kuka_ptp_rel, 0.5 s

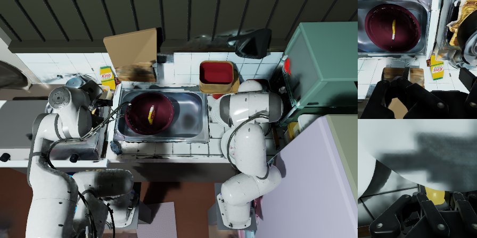R joints -157 -30 144 -140 19 174 70, 487 -508 122, 12 -28 -95, 98 -11 15, 37. L joints 2 -64 7 -160 4 126 5, 348 359 512, 49 2 -87, 1 100 2, 89. Camera -194 -25 1369, 48 2 -88, 1 -100 -1

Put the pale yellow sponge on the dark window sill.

R: PTP_REL {A1 31.39, A2 8.67, A3 -31.18, A4 -4.66, A5 -5.75, A6 -11.35, A7 3.13}
R: GRIP(0.4)
